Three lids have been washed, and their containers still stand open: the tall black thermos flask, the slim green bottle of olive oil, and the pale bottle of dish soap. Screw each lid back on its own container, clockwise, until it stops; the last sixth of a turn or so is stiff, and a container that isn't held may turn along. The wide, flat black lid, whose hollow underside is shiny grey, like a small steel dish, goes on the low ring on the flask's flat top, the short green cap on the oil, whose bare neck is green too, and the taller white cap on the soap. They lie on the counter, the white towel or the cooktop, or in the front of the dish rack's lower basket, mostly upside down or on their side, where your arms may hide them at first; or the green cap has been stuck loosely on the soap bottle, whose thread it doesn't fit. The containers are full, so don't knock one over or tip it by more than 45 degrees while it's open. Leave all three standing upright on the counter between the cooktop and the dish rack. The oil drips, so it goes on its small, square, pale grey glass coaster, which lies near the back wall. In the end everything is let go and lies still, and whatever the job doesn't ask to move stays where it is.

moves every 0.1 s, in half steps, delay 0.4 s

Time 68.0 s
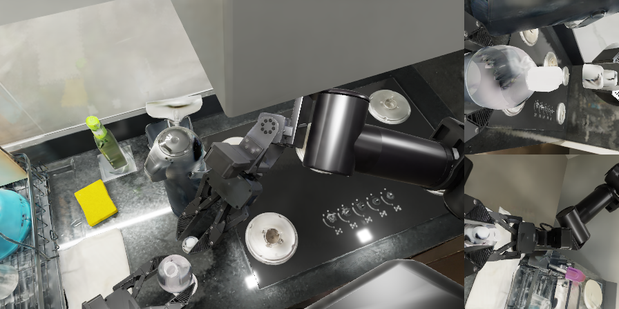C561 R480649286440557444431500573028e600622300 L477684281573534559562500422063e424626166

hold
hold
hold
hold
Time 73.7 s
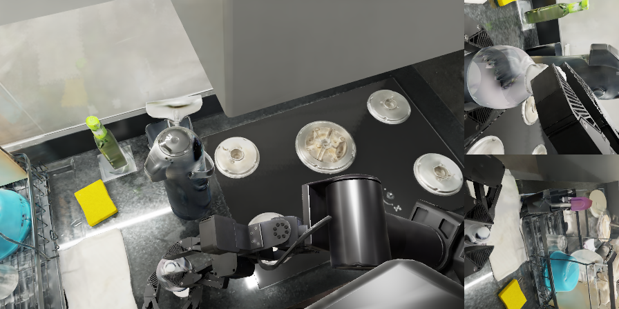C561 R470659279418557499498499600028e597647272 L472684284499534594600502500061e459629145

R502506501498532499490 L497502497501460496490
R502504501498518499490 L500502500501476496490e521516517
R502504501498506499490 L506502502501494498490e488510508
R503504503 L503502503
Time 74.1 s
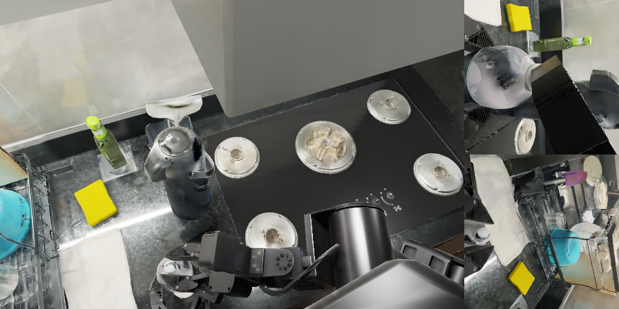C561 R470659279419556517520499598028e592653258 L471684283473534590596501528061e473631146

R502504501
R502504501
R502504501
R500504500
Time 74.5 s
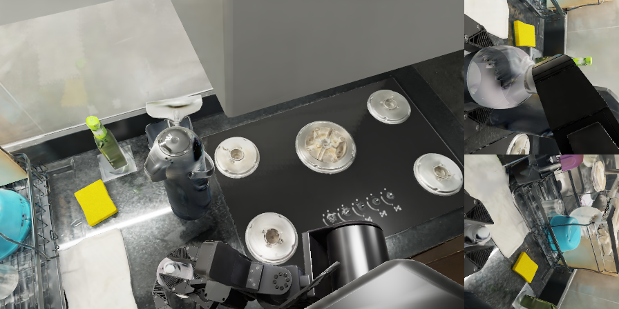C561 R471659279421556523528500596028e589655251 L470684283464534587592500538061e478633147

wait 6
R500504500500500500517
R500504500500500500517
R501502498499500497514
R499494497500500500506
R496490500
hold
hold
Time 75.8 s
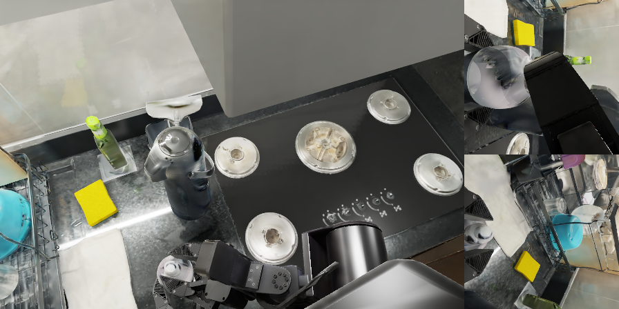C561 R471661279422558523529500596042e589655251 L471684283464533587593500538061e477633148

R499500497500486500500 L504500500498516499490
R497502497500472500500 L506500500498532499490
R499504508502470501500 L501500498499538502490
R499504508503470499500 L503500499501540503490
